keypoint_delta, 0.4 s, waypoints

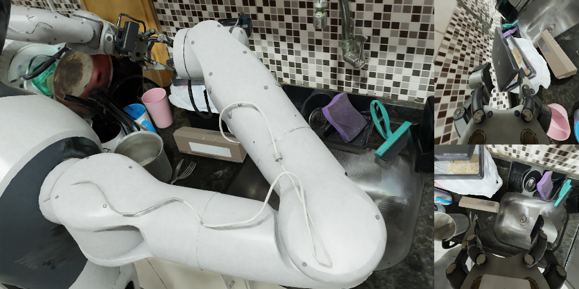R -34 477 654, 14 77 62, 97 1 -23, 110. L -218 484 866, 91 35 -23, -41 72 -56, 51. Camera 731, -15 68 72, 98 21 0

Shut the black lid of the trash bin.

R500500500 L460478512496507494504497512
